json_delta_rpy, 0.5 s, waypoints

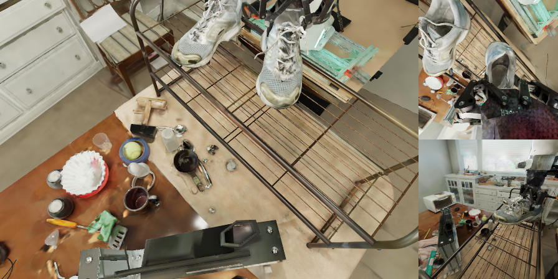R 400 130 432, 1 0 -100, -69 73 -1, 69. Camera 833 361 790, -30 -35 -89, -75 66 -1

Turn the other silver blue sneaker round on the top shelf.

{"arm": {"position": {"x": 38.3, "y": 91.0, "z": 9.2}, "rotation": {"roll": 0.0, "pitch": 0.8, "yaw": 53.4}, "grip": 0.33}}
